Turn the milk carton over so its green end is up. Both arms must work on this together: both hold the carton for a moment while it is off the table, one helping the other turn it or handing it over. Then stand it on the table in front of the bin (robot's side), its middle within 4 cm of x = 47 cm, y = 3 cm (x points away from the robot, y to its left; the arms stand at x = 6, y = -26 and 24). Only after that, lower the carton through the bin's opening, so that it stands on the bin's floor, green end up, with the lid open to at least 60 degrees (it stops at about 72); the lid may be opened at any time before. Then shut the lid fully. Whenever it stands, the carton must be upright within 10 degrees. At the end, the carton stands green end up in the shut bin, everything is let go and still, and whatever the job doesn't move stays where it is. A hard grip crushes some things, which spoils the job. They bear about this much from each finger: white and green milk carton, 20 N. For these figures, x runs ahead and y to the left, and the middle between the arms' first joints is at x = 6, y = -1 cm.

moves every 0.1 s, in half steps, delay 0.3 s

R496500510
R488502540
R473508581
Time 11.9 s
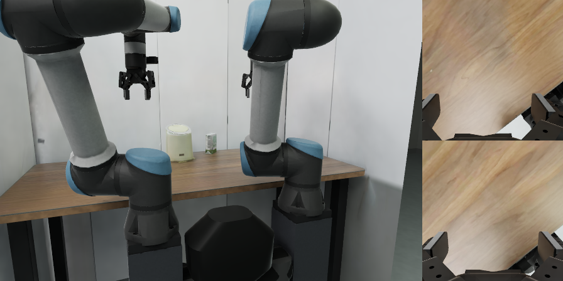C510 R550508551501600498592498460085 L431508509499600498592500461085

R452520621500502500500
R429536649
R408556667501504501500
R385578674
R367600668
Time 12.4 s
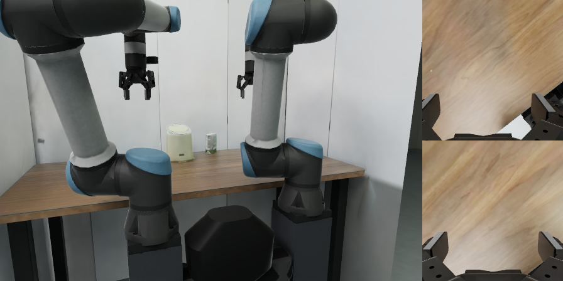C510 R544510567501600499592499460085 L431508509499600498592500461085

R356616650500502500500
R356624626500504500500
R372618597
R396598567
R433566539
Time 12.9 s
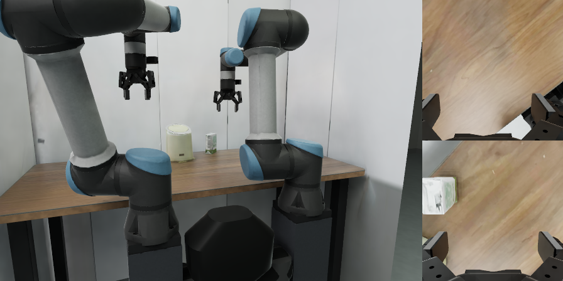C510 R517530605500600500591500458085 L431508509499600498592500461085

R468532514
R493512502
R500504497
R500504497
R500504497
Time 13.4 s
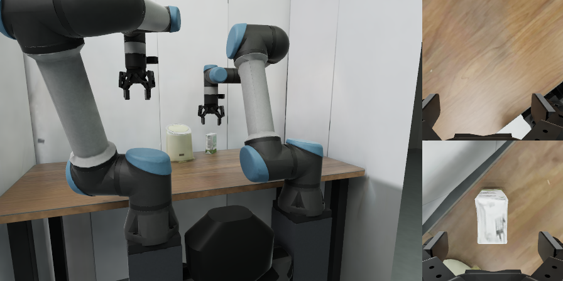C510 R499546617500600500590500457085 L431508509499600498592500461085

R500504497
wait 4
R500514500
R499526501
R499534501
R500532503
R501524501
R500524503
R500528503
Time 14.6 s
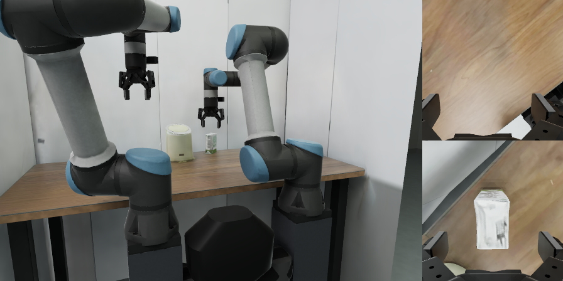C510 R499550617501600500590500457085 L431508509499600498592500461085

R500534503
R500534503
R500524503
R501526501
R500528500
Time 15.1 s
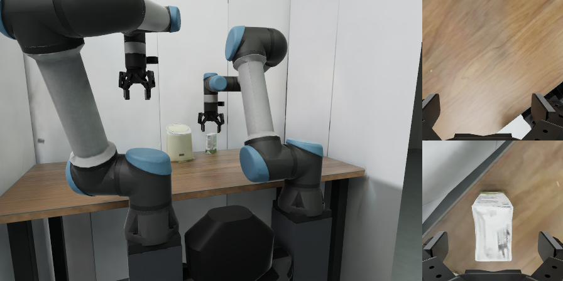C510 R499556617501600500590500457085 L431508509499600498592500461085

R500532500
R501528501
R501522501
R501516501500502500460
R501512501500502500460
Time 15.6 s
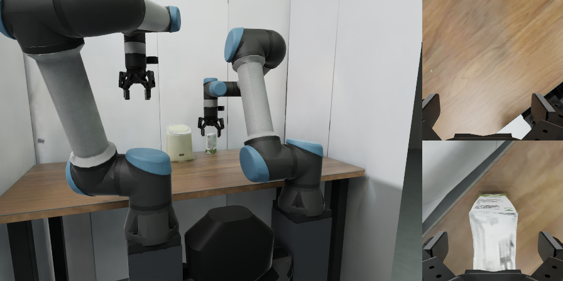C510 R499562617501600500590500457085 L431508509499600498592500461085

R501508501500502500460
R501504501500500500468
R501502501500500500481
R501500501500500500493
hold
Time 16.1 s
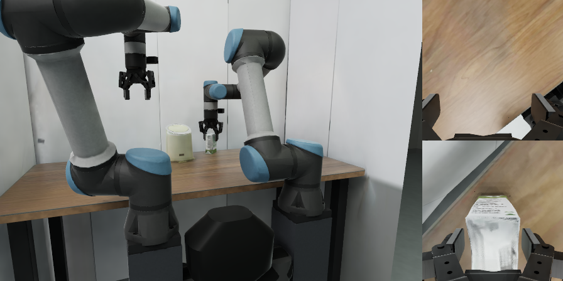C510 R499565617501600500590500456049 L431508509499600498592500461085

hold
R500488500
R500476500
R500466500
R499462501
R499460501
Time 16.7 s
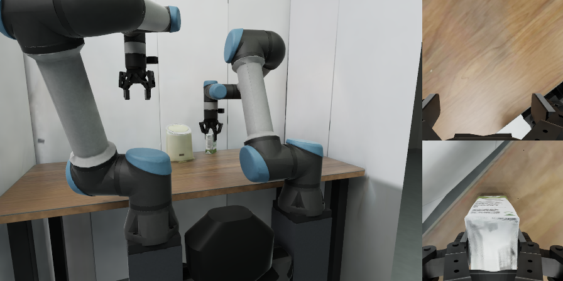C510 R499565617501600500590499456036 L431508509499600498592500461085

R500458503
R500470500
R499480501
R500490500
R499490501
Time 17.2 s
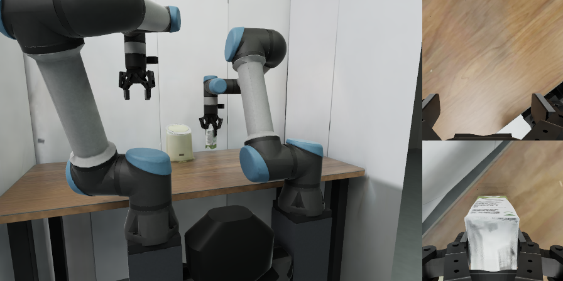C510 R499559617501600499590499456036 L431508509499600498592500461085

R500492500
R499490501
R500494500
R500496500
hold
hold
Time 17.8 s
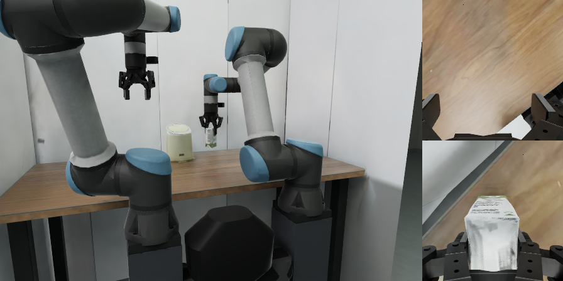C510 R499557617501600500590499456036 L431508509499600498592500461085

R500500494499498501500
R503502479492496503500
R508502456483494506500
R514502431474492508500
R518500408467492513500
R519496387460490518500
R518488370454490523500
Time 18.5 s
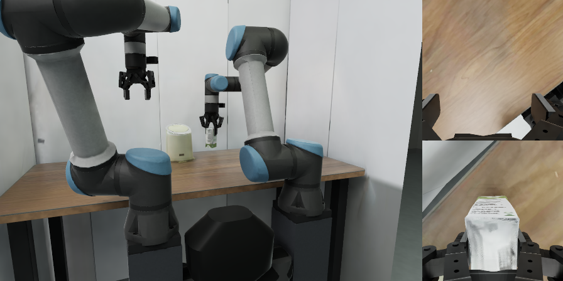C510 R500557612498600493591499459036 L431508509499600498592500461085

R513476358450492528500
R508462348449496532500
R502448343448500537500
R495434344448504542500
R489422352448510545500
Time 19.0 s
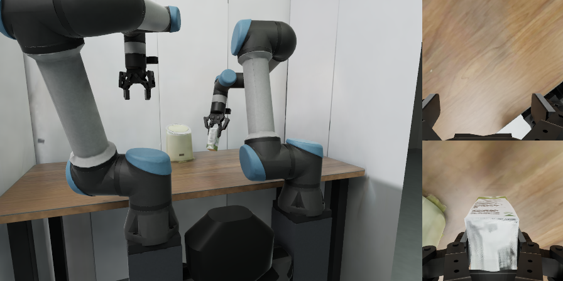C510 R503554584483590459594502465036 L431508509499600498592500461085

R483412363453516546500
R478404378456520546500
R474400395460526544500
R472400412461530543500
R471404431465536539500
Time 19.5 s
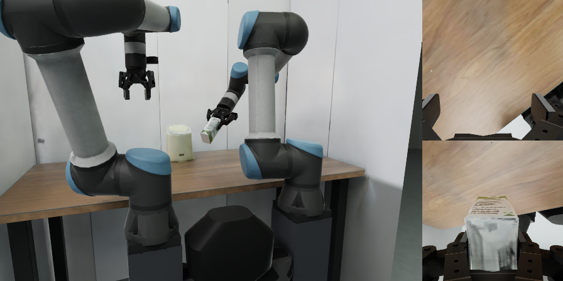C510 R501537550454556431588518455036 L431508509499600498592500461085

R473410449469536534500
R476420464472538528500
R478432477476536524500
R482444487480534519500
R487456494484530515500
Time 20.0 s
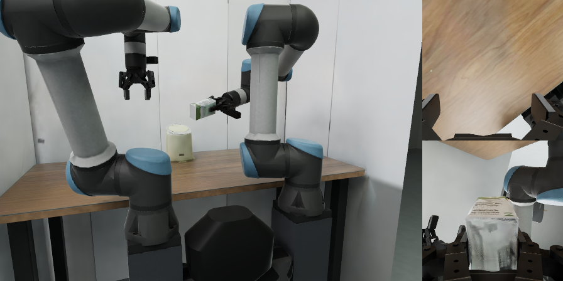C510 R494515532424517437565526429036 L431508509499600498592500461085

R491468498488524511500
R493478499490518508500
R496488499494510503500
R499496501496506502500
hold
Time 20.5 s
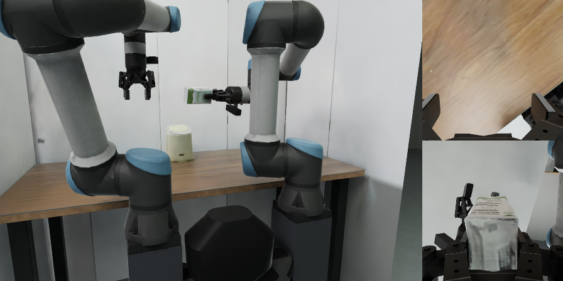C510 R491503530410498456543522412036 L431508509499600498592500461085

hold
hold
hold
L503502503501500499500
L515506511505504491500
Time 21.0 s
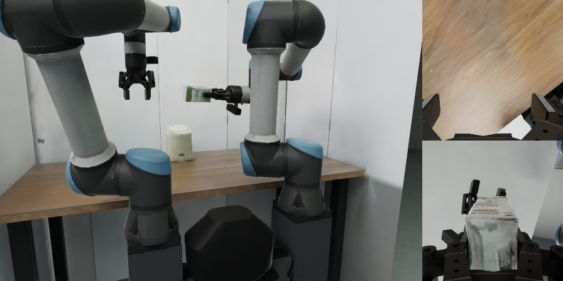C510 R490502530409496459539521410036 L431508509500600498592500461085

L531512525512508484500
L547516537520514475500
L559516545525518469500
L568512551532524464500
L573506553538528461500
L578496551543532461500
L577486543548534462500
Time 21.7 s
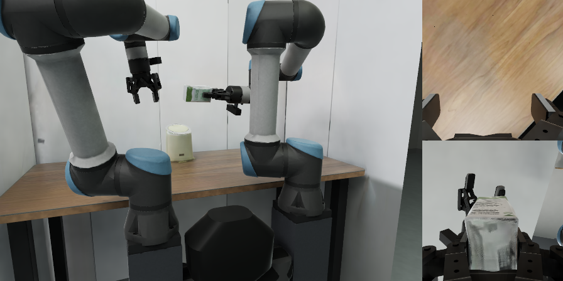C510 R490502530409496459539521410036 L440511516517598510587490452085

L575476533554536465500
L570468521556538468500
L563460508557538470500
L555458496555536475500
L547458484551532479500
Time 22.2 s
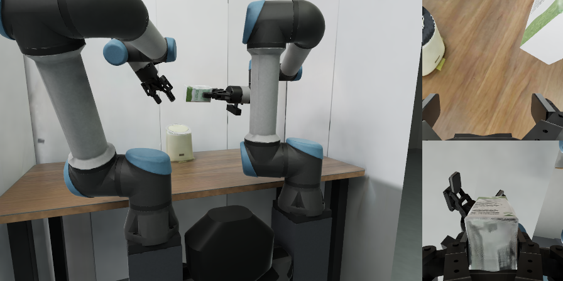C510 R490502530409496459539521410036 L458510526550580534567489427085

L538462475547530484500
L530468473539524487500
L521476476531518490500
L512484484519510493500
L505492491510504498500
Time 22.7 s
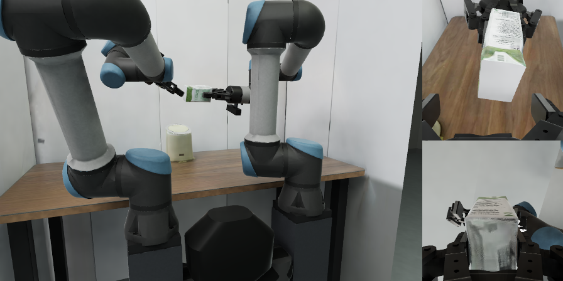C510 R490502530409496459539521410036 L469501524573552544545512411085

L501496499
hold
hold
hold
hold
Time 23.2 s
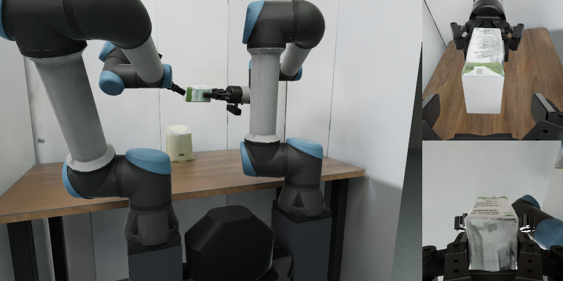C510 R490502530409496459539521410036 L471499521578545545540520410085

L510506509
L535518527
L547526532
L532518521
L509508505
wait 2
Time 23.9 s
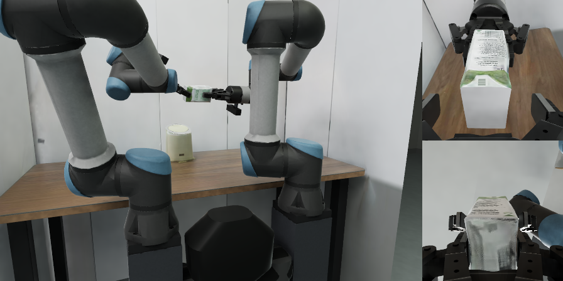C510 R490502530409496459539521410036 L477502525578544545540521411085

hold
L501502501500502500460
L501502501500502500460
L501502501500500500460
L500500500500500500470
L500500500500500500485
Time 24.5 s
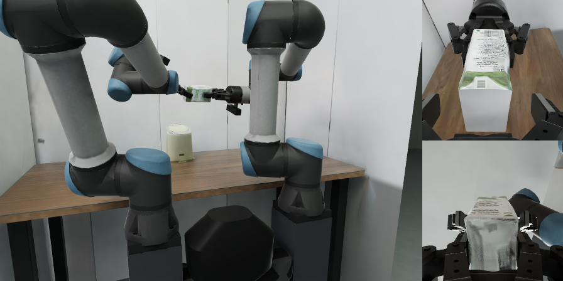C510 R490502530409496459539521410036 L478502525578544544539521410077

L500500500500500500495
hold
hold
hold
hold
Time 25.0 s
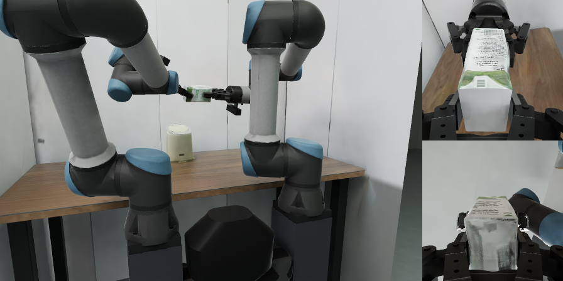C510 R490502530409496459539521410036 L478502525578544544539521410040

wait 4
R501500499500498500540
R503500500500498500540
R503500500500500500540
R500498500500500500536
R500498500501500499525
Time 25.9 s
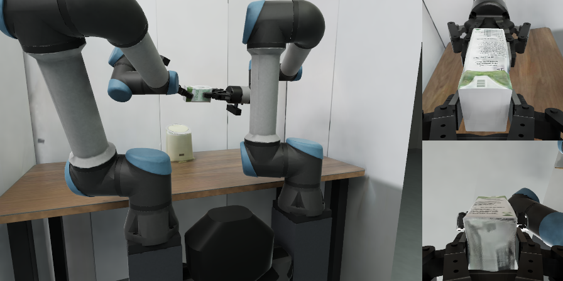C510 R490502530409496459539521410043 L478502525578544545539521411040

R500498500501500499513
hold
hold
hold
R520500513
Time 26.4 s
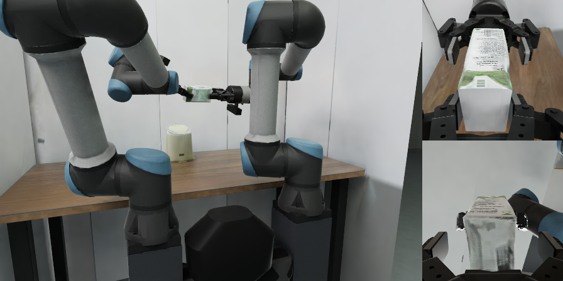C510 R491502530409497459539520410085 L478502525578544545539521411040

R573498545
R641498574
R691500581
R696504564
R646506538
R572504516
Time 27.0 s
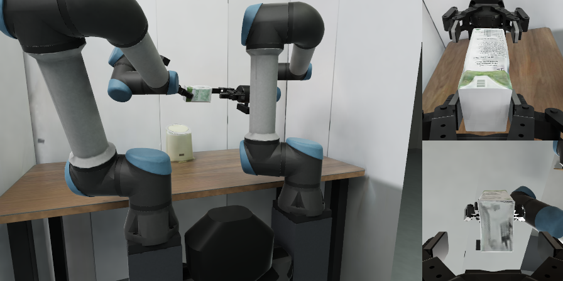C510 R507502538409497459539521410085 L478502525578544545539521411040

R519502506
hold
hold
hold
L501504501500502503500
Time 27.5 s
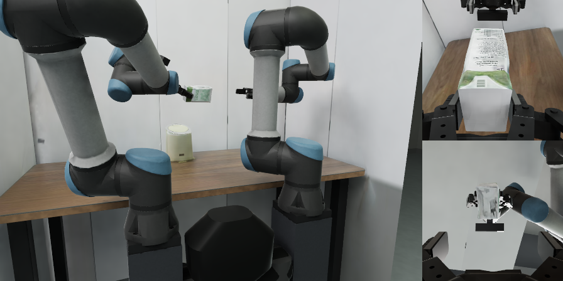C510 R530502545409497459539521410085 L478502525578544545539521411040

L503516508503502508500
L502532518505504518500
L504552528510508528500
L504568534513512539500
L506584538516516547500
L505594537515522554500
L503604535517528561500
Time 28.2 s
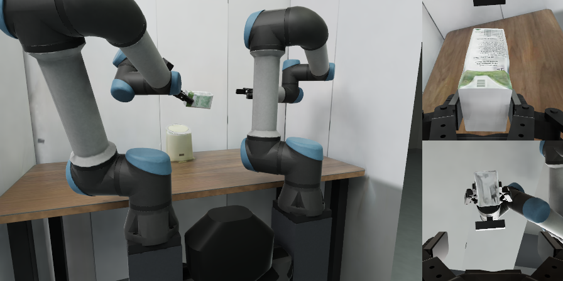C510 R530502545409497459539521410085 L478509529573552544533530410040

L500606533517534567500
L496606531519540571500
L493602526515544573500
L490592523514550574500
L487582520512552576500
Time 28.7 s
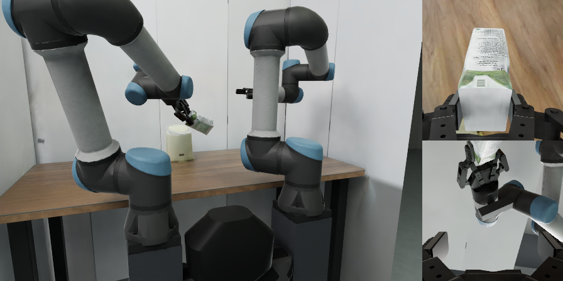C510 R530502545409497459539521410085 L479531537551575541495550414040

L485572519512556573500
L487560518509554570500
L487548515507552566500
L489536515504548561500
L491526513503544554500
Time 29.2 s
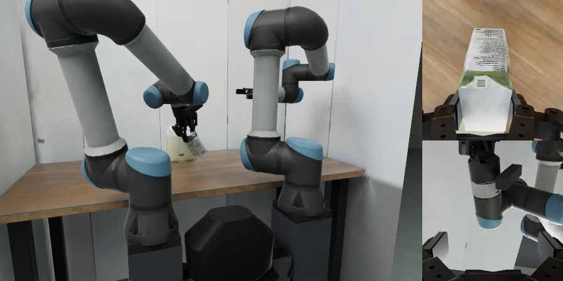C510 R530502545409497459539521410085 L476550541516591537436538434040

L494518513501536544500
L495512509500528533500
L497508506499516518500
L500504503499508510500
hold
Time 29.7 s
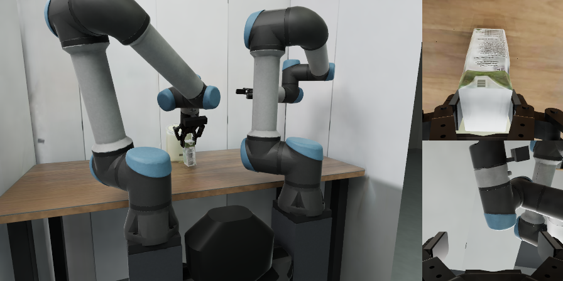C510 R530502545409497459539521410085 L474557544490591539407506463040

hold
hold
hold
hold
hold
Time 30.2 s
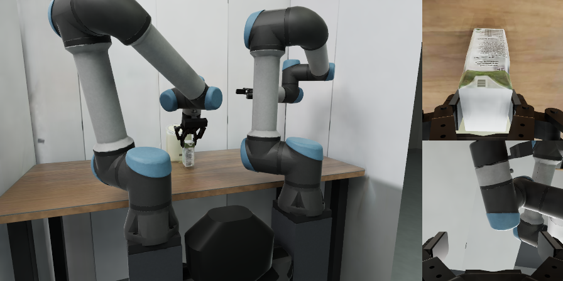C510 R530502545409497459539521410085 L474557545486591540405500468040

hold
L500508500
L500516500
L500518500
L500516500
L499512499
L499510499
L499506499
hold
L499500499500500500540
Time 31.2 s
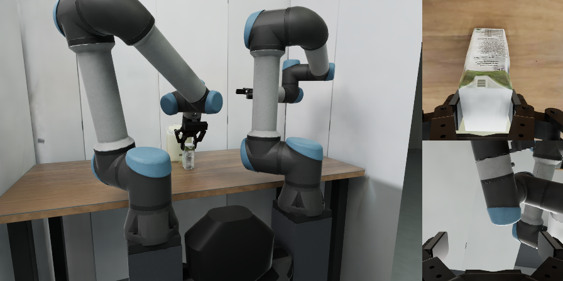C510 R530502545409497459539521410085 L474560545486591540405500468040

L499500499500500500540
L499500499500500500540
L500500500501500499533
L500488500501500499520
L500476500500500500507
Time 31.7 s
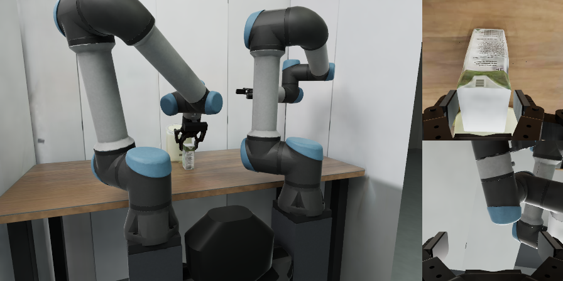C510 R530502545409497459539521410085 L474561545486591540405499468059

L500466500
L500464500
L500464500
L501464501
L501476501
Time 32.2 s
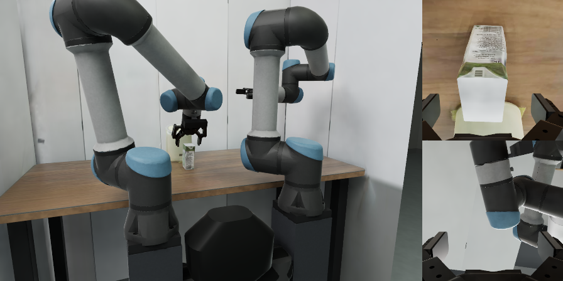C510 R530502545409497459539521410085 L474557545486591540405499468085

L501488501
hold
hold
hold
hold
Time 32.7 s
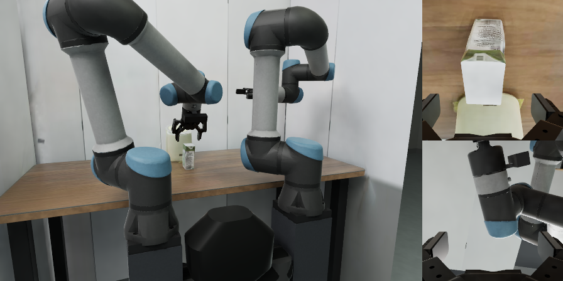C510 R530502545409497459539521410085 L474552545486591540405499468085

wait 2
L492486517
L468458560
L430428610499498499500
L395412637
L382416630
L404442591
L450476544
L486500509
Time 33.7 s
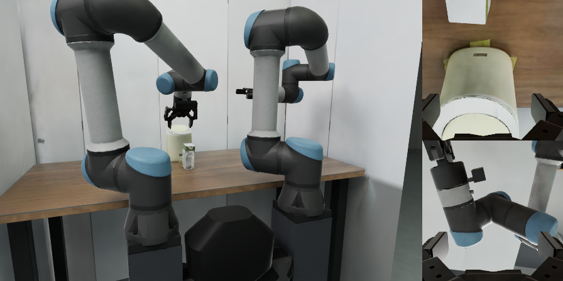C510 R530502545409497459539521410085 L461539564486591540406500467085

L500506500
L500506500
L500504500
L500504500
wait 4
L499512504
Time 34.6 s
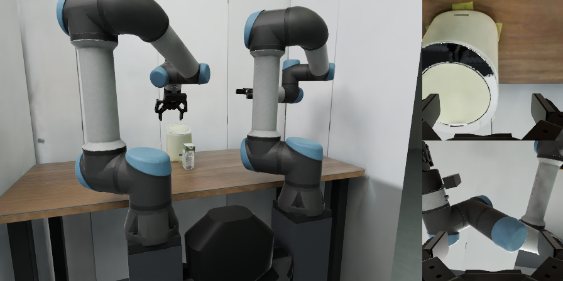C510 R530502545409497459539521410085 L452533573486591539406500467085

L497524506
L496532510501498501500
L496532510
L496522507
L497524506500498500500
L497526506
L498532509500496500500
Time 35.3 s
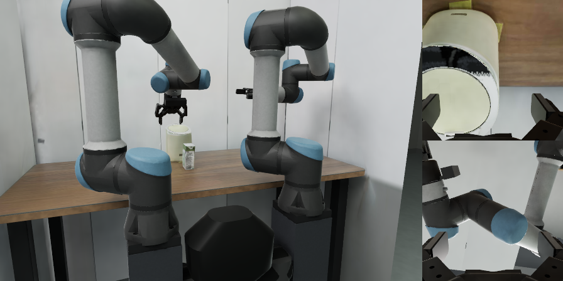C510 R530502545409497459539521410085 L451539574485591540406500466085

L496530510
L496522507
L496520504
L499520501
L499522501
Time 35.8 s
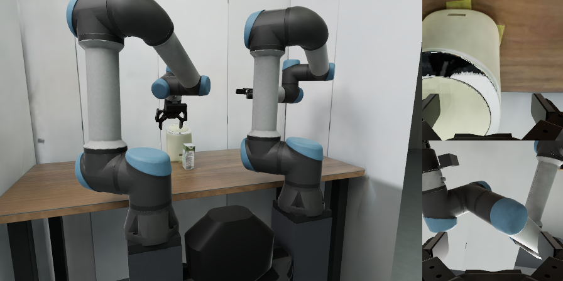C510 R530502545409497459539521410085 L451545576485591539406500465085

L500520500
L499514499
L499508499
L500492497
L500480494
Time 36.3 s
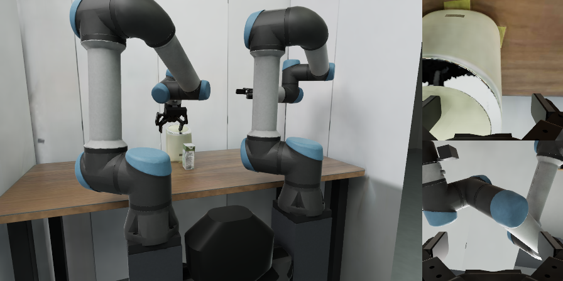C510 R530502545409497459539521410085 L451548577485591540407500464085

L500472494
L502470491
L505470488
L508472485
L508474483
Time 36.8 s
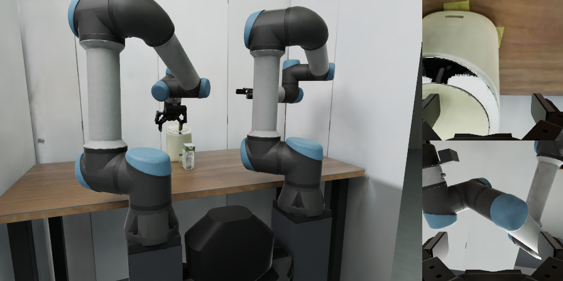C510 R530502545409497459539521410085 L450546576485591539407499464085

L510474480
L510474477
L512476475
L510476474
L510476474
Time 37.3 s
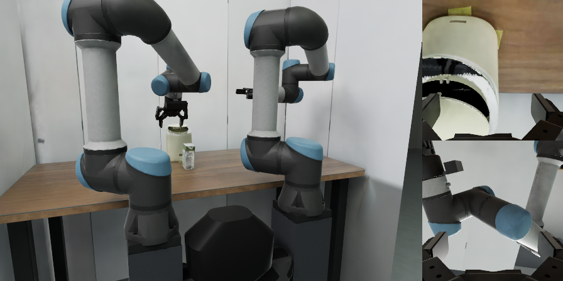C510 R530502545409497459539521410085 L452541572485591539407499464085

L507478477
L505488486
L501494493
hold
hold
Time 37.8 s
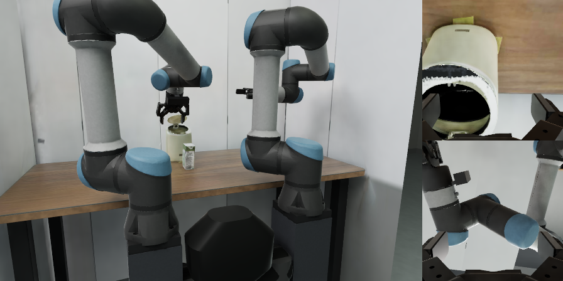C510 R530502545409497459539521410085 L454536567485591539407500464085

hold
hold
L533520476
L597570417500506500500
L638614363500510500500
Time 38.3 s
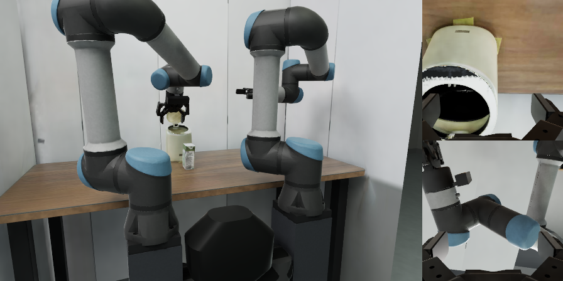C510 R530502545409497459539521410085 L454536567485591539407500464085

L615606370501510499500
L555554431
L515512484
hold
hold
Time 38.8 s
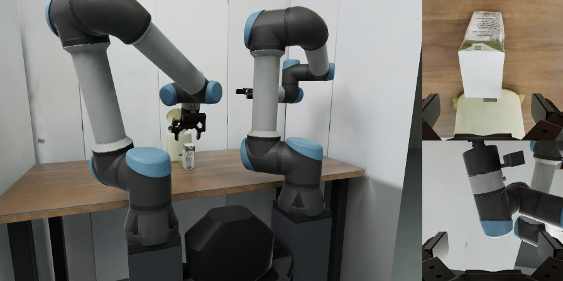C510 R530502545409497459539521410085 L474553546487591540405500469085

hold
L501504501
L501510501
L500516500
L500518500
L499516499499500501460
L500510500499500501460
